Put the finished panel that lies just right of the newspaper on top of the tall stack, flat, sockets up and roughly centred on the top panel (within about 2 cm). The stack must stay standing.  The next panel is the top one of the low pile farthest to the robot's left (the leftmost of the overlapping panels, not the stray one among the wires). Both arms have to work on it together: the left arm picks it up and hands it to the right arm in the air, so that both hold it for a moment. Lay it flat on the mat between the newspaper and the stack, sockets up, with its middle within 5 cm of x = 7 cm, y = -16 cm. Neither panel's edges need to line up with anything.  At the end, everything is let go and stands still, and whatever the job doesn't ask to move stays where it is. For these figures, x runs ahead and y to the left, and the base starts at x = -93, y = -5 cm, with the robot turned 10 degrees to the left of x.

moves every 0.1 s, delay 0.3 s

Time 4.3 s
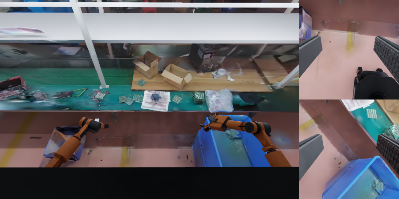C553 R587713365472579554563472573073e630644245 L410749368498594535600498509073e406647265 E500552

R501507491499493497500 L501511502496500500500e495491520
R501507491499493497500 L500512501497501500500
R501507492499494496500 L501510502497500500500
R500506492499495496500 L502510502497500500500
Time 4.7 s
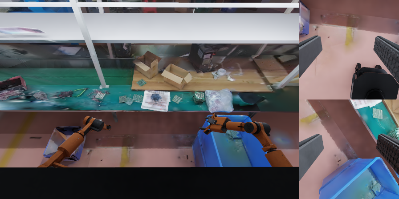C553 R586716362471581550554471579073e632643246 L413754367498596529599498511073e406644272 E500552

R500506492498494497500 L502511502496500500500
R501507492498493497500 L501511502496500501500
R502507492499494496500 L502509504497500500500
R501507492499494496500 L501509503497500500500
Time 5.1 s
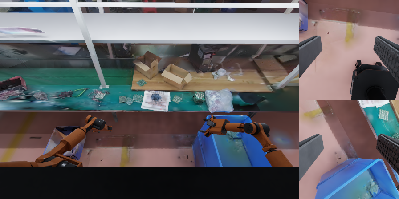C553 R585719359470583546545470584073e633642246 L413760367499597523599498511073e407639281 E500552

R501507492499494497500 L501508504497499500500
R501506492499494497500 L502507507497500500500
R501509491499493496500 L503513504497500500500
R501509492499493496500 L502514502497500500500e500521504
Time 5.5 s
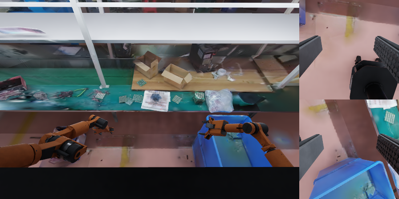C553 R584721355469585542536470588073e634643247 L415765366499598518599499513073e411630295 E500552

R502509492499494496500 L501513502497500500500e499520503
R502509492499494496500 L501513501496500500500
R502509492499494496500 L502514501496500500500
R502509492499493496500 L502514502496500500500
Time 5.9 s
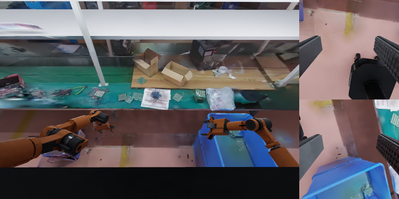C553 R586716354469587538526470592073e639641251 L420762369500599512599499513073e415626303 E500552

R501509492499493497500 L502514501496500500500
R501509492499494497500 L501513501496500500500
R502509492498494496500 L501513502
R502509492498494496500 L501514502498500500500
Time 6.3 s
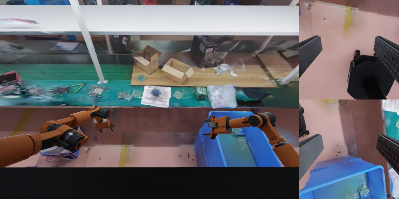C552 R587705353470589533515470594073e644636255 L423755370500600506599499514073e417619307 E500552

R501509492499494496500 L502514501498500500500
R501509492499493496500 L502514501498500501500
R502508492499494497500 L501513501498500501500e499522500
R502509492499494497500 L501512498e497518496
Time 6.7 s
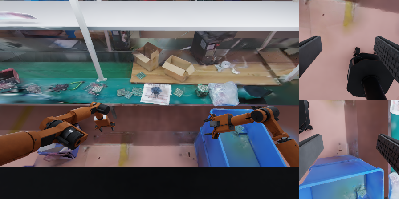C552 R581698350471591529505471596073e642633259 L420750370500600502599499515073e413616310 E500552

R501510491499493496500 L502512495
R501509491499493496500 L502511493
R501509491499493496500 L502510494
R502506493499495497500 L501507496
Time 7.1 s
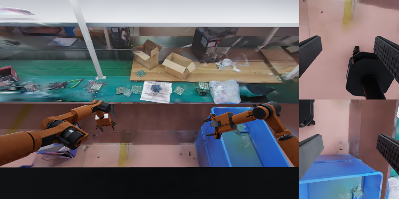C551 R580690350472593525493473596073e642628264 L421745371500600499599500516073e413612312 E500552

R502506493499495497500 L499501494
R501507492499494496500 L499496490
R501506491499494496500 L499492489
R501506491498494496500e501503504 L498492489e467551453
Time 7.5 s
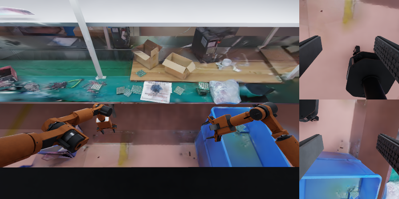C551 R579693346473594521483474595073e642627265 L422748368500600500599500516073e413614310 E500552

R501505491498494497500e502510506 L498493490e463561448
R502508493499494497500e503508505 L492495483e472546458
R501508492499494496500 L494495485
R501507492499494496500 L496493489
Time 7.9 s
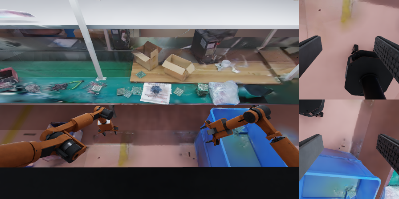C552 R576702341476596517474477594073e637631262 L422751364501600500599499514073e407624302 E500552

R501508492499494496500 L497492491
R502507492499494497500 L496494489
R502507492499494497500 L497494491
R502508492499494496500 L497493490
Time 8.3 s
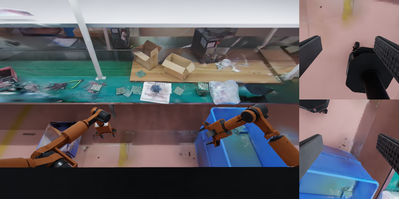C551 R577700340479597513463479591073e640628267 L423744358501600499599499515073e402632290 E500552

R501508492499493496500 L497493490
R501507492499493496500 L497493490
R502507492499495496500 L497493491
R502507492499494497500 L497494491
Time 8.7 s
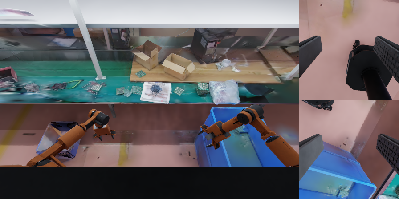C551 R576703336482598510454482587073e640629268 L423741353501600499599499516073e399635284 E500552

R501507492499493497500 L497493490
R502507492499494496500 L497493490
R502508492499494496500 L497493490
R502507492499494496500 L497493491
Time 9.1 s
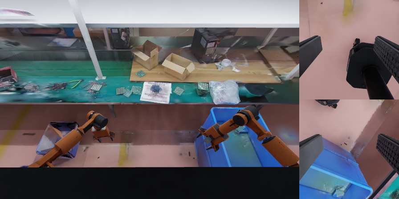C551 R576705333485599507445485582073e639629269 L423738349501600499599499516073e397638278 E500552

R502507492499494496500 L497494492
R502507493499495497500 L497494492
R502506494499495497500 L497494492
R502505494499495497500 L497494494
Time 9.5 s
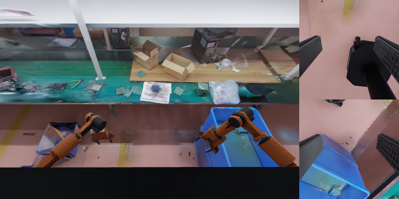C551 R575708330489599505437489577073e637629270 L423735344501600499599499516073e396640273 E500552

R502505494499496497500 L497495494
R502505495499497498500 L497496495
R503505496499497498500 L497497496
R503503497 L497498499
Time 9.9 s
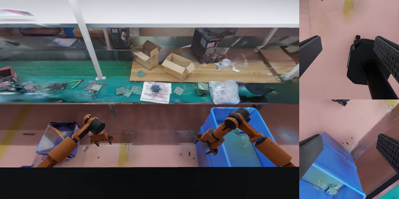C551 R574710327492600503430492571073e636630271 L423732340501600499599499516073e394641269 E500552

R503503497500498498500 L497498498
R503504497500497498500 L497497498
R503504496499497498500 L497497498
R503503496499498498500 L497497498
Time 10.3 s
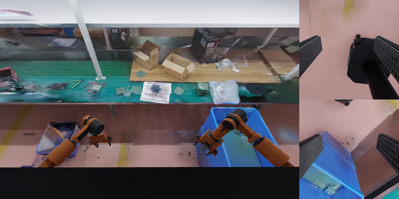C551 R573711326494600502428494569073e635630272 L423731338501600499599499516073e394642267 E500552

R503503497500498498500 L498498498
R503503498500498498500 L498498499
R503503497499498498500 L497498499
R503503497500498498500 L497498499
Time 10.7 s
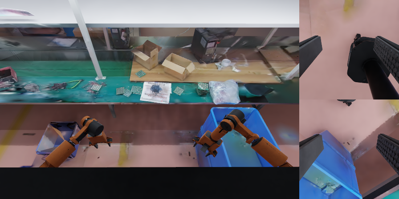C551 R573712324495600501425496566073e634630272 L423730336501600499599499516073e393642265 E500552

R504503497500498499500 L497498499
R504503497499498499500 L497498499
R503503498500498498500 L497498499
R503503498500498498500 L497498499
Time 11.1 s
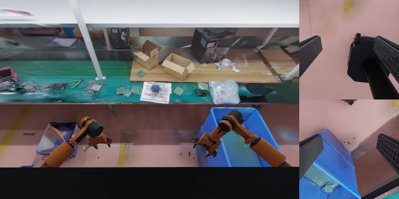C551 R573713324497600501423497564073e634631273 L423729335501600499599499516073e393643264 E500552

R503503497499498498500 L497498499
R503503497499498498500 L497498498
R504503498 L498498500
R504502499 L498499502
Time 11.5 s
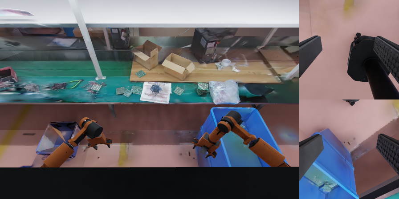C551 R572714322498600500421498561073e633631273 L423728333501600499599499516073e393643263 E500552

R504501500 L497500502
R504501500 L497500502
R504501499 L497500502
R502501499 L498500501
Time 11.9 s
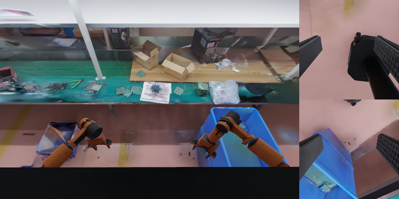C551 R572714322499600500420499560073e633631273 L423728332500600499599500515073e392643262 E500552

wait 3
B505500500
B510500500
B515499500
B518499500
B519499500
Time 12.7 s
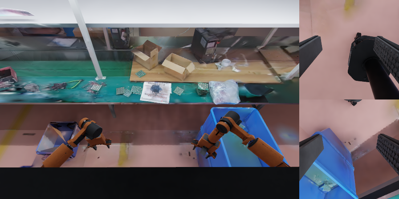C551 R573714322499600499420500560073e633631274 L422728333500600499599500515073e392643263 E500552

B519499500
B519499500
B519498500
B519498500
